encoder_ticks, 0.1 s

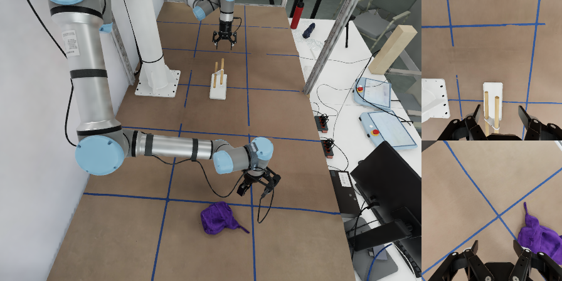R joints 78 -82 78 -73 131 55, 563 -750 103, 0 -2 -100, -60 -80 1, 87. L joints -38 -124 -110 -87 -121 204, 423 134 193, 0 -17 -98, 100 -1 0, 87. Camera 415 -1135 1004, -3 57 -82, 100 7 1
2931,1113,2934,1214,3538,2670,87,1614,639,802,1062,672,4367,87

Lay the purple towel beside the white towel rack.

2999,1074,2874,1250,3556,2495,87,1614,639,802,1062,672,4367,88
